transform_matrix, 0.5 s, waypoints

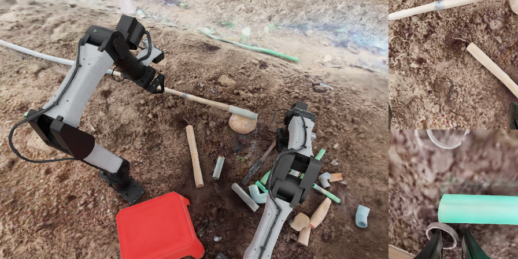R 511 -160 388, 13 -1 -99, -86 -49 -11, 19. L 272 308 669, 44 -2 -90, 2 -100 3, 98. Camera -76 -145 1186, 45 35 -82, 61 -80 0
right matrix: 0.489 -0.862 0.132 0.511 -0.869 -0.494 -0.009 -0.160 0.073 -0.111 -0.991 0.388; gripper: 0.019
left matrix: 0.898 0.019 0.439 0.272 0.029 -0.999 -0.016 0.308 0.438 0.027 -0.898 0.669; gripper: 0.098

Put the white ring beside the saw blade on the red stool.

right matrix: 0.498 -0.860 0.109 0.508 -0.865 -0.502 -0.011 -0.160 0.064 -0.089 -0.994 0.382; gripper: 0.002
left matrix: 0.898 0.019 0.440 0.272 0.029 -0.999 -0.016 0.308 0.439 0.027 -0.898 0.669
